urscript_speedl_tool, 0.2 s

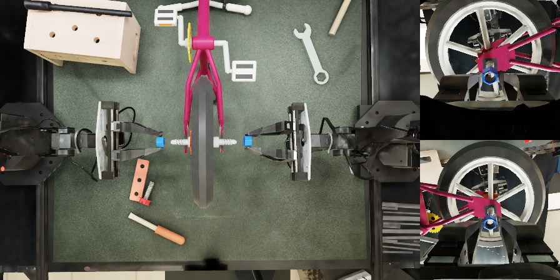R 84 525 4, -100 0 0, 0 -14 -99, 19. L -100 526 3, 100 0 0, 0 -7 100, 19. Camera 704, 1 100 1, 100 -1 0

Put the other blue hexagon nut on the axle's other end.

speedl(in_tool([0.005, 0.005, 0.010, 0.00, 0.00, 0.00]), a=5) # right
rq_move(201) # right
speedl(in_tool([0.000, 0.001, 0.003, 0.00, 0.00, 0.00]), a=5) # left
rq_move(201) # left
